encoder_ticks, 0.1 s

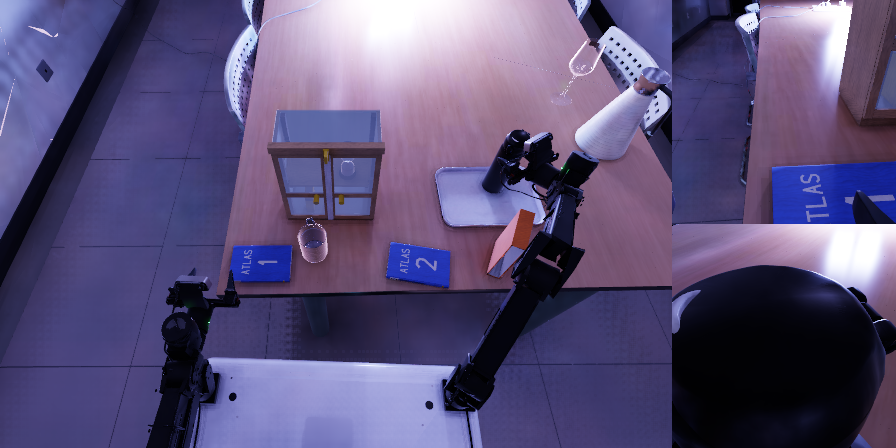R joints -31 142 123 -7 -58 -25, 611 -500 151, 83 49 -26, 51 -86 0, 69. L joints 0 3 0 -2 1 2, 243 294 126, 99 -2 -12, -3 -100 -2, 87. Camera -100 -38 962, 51 3 -86, 3 -100 -2
1692,3664,3443,1966,1384,1766,69,2048,2081,2047,2024,2064,2069,87

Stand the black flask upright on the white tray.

1691,3660,3441,1968,1371,1767,87,2048,2081,2047,2024,2064,2069,87
